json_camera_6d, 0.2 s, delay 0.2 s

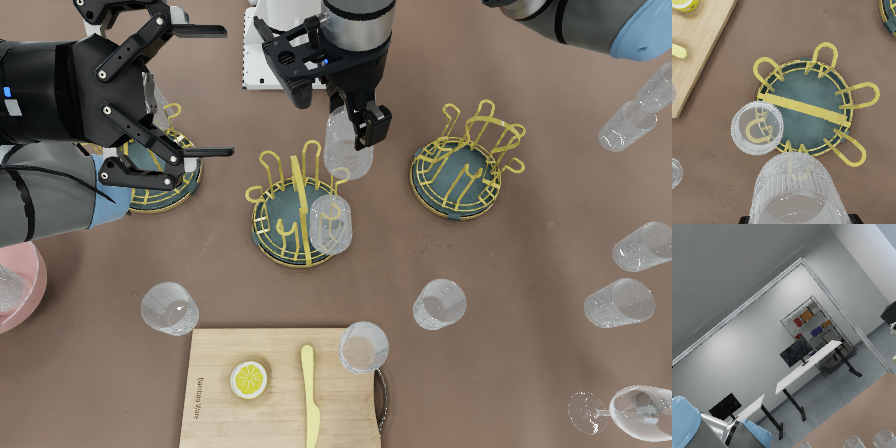R -84 -104 344, 100 -3 8, 0 97 26, 88. L 18 -139 618, -2 40 91, -50 -80 34, 67. Camera 815, 7 -41 -91
{"right": {"position": [-0.084, -0.104, 0.344], "rotation": [0.086, 0.256, -0.963, 0.003, 0.966, 0.257], "gripper": 0.088}, "left": {"position": [0.018, -0.139, 0.618], "rotation": [-0.869, 0.447, -0.214, -0.495, -0.798, 0.344], "gripper": 0.067}}

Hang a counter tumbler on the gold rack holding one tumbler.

{"right": {"position": [-0.084, -0.104, 0.344], "rotation": [0.086, 0.257, -0.963, 0.004, 0.966, 0.258], "gripper": 0.088}, "left": {"position": [0.020, -0.145, 0.628], "rotation": [-0.873, 0.455, -0.175, -0.487, -0.801, 0.348], "gripper": 0.027}}
